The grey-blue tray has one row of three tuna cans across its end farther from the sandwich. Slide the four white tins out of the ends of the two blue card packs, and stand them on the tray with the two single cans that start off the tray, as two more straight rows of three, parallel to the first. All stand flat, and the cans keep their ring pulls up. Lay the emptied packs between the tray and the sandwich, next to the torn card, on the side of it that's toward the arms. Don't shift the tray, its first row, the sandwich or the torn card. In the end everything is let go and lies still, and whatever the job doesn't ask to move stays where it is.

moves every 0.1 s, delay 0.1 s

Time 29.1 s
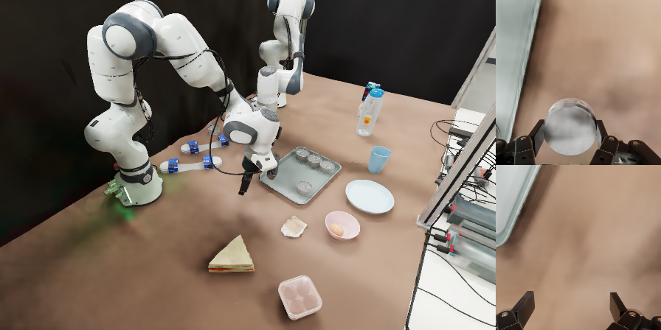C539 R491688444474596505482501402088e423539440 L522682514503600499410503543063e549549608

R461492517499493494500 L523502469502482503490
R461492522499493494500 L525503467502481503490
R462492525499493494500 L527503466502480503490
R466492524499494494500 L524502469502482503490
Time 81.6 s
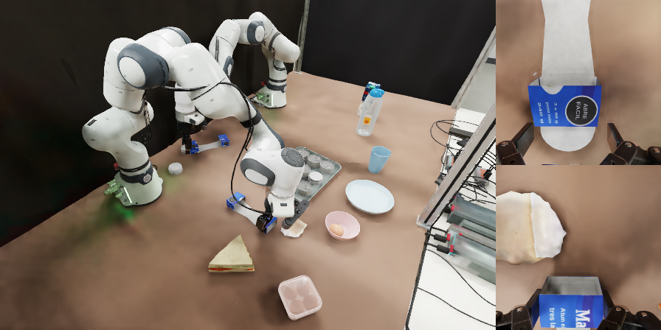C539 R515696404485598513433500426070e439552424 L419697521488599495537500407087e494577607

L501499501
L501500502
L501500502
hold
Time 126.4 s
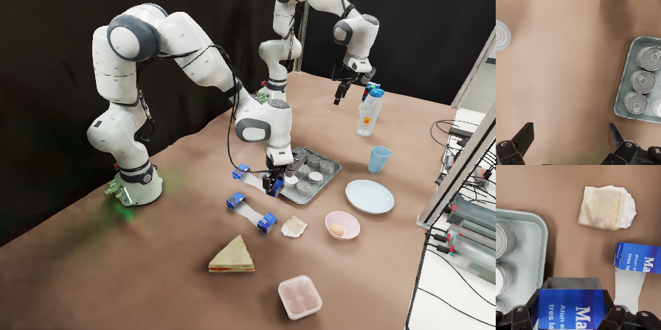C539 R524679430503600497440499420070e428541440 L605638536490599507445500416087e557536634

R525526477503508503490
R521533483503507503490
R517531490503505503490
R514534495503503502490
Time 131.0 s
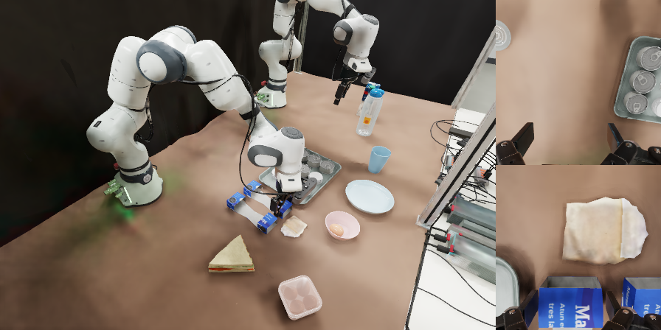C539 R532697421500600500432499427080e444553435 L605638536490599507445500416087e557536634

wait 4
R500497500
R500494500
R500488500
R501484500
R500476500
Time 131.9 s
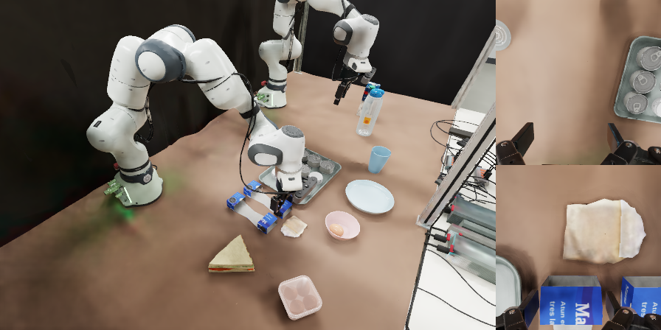C539 R532696421500600499432499427080e443552435 L605638537490599507445500416087e557536634

R500470500
R500459501501500500508
R500451501501500500508
R499444501500500500508
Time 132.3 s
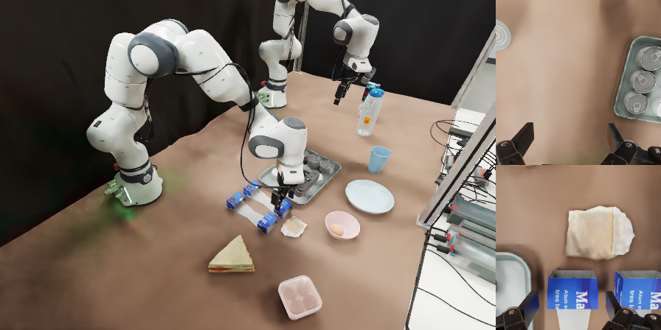C539 R532687421499600500432499427084e439548436 L605638537490599507445500416087e557536634

R500441501
R500440501
R501441501
R502460500
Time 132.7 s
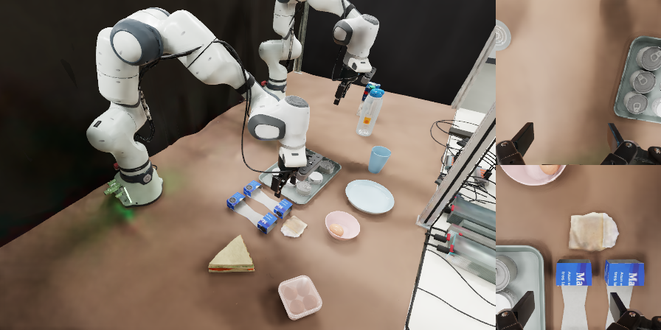C539 R531669421499600499432499427088e430542438 L605638537490599507445500416087e557536634

R504479499
R505495498
R505504498
R506505498
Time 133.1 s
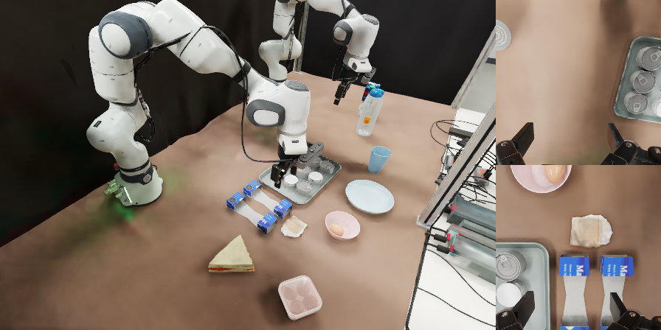C539 R530660421500600499432499427088e425539439 L605638537490599507445500416087e557536634

R506505498
R506505498
R506505498
R506504498
R506502498
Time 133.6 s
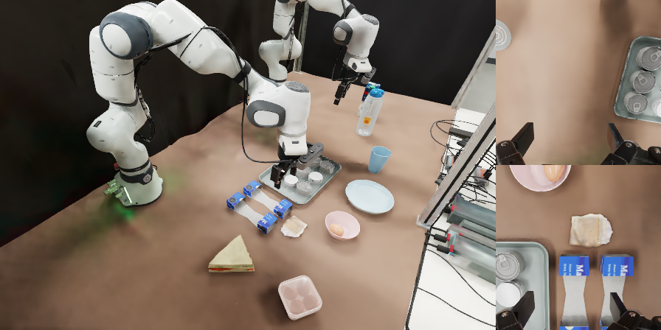C539 R530661422499600499432499427088e425540439 L605638537490599507445500416087e557536634

R505501498
R503500498
R501499499
hold
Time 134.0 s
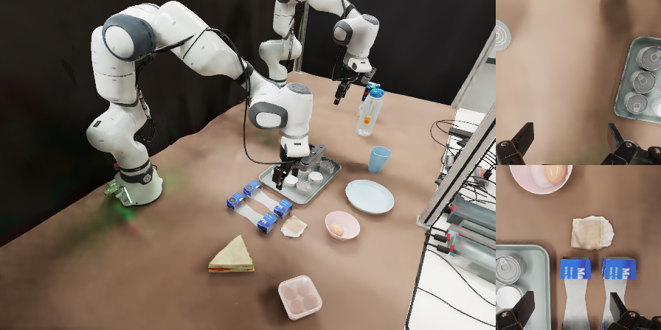C539 R532662421499600500432499427088e427540438 L605638537490599507445500416087e557536634

hold
hold
hold
hold
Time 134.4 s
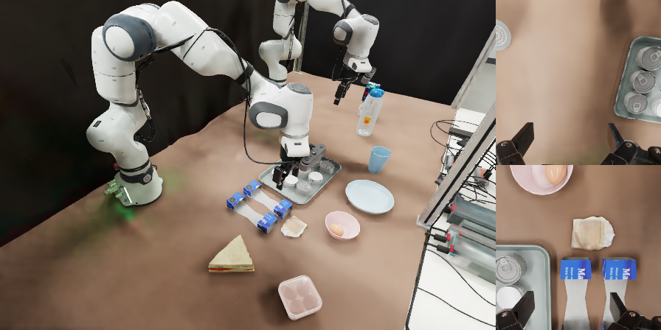C539 R532662421499600500432499427088e427540438 L605638537490599507445500416087e557536634

hold
hold
hold
hold
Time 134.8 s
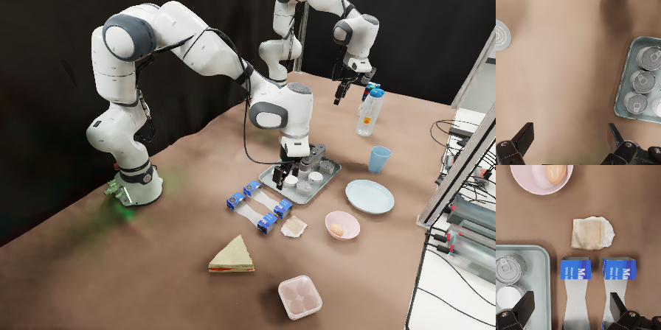C539 R532662421499600500432499427088e427540438 L605638537490599507445500416087e557536634

hold
hold
hold
hold
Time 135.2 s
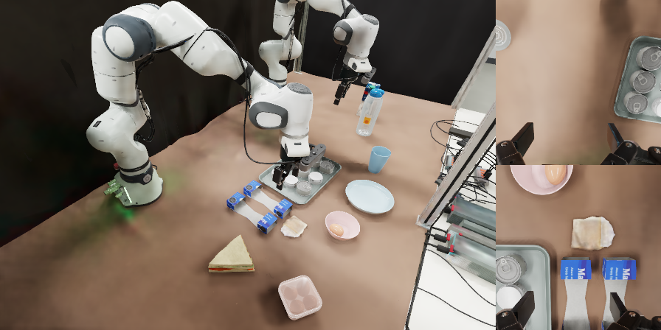C539 R532662421499600500432499427088e427540438 L605638537490599507445500416087e557536634

done
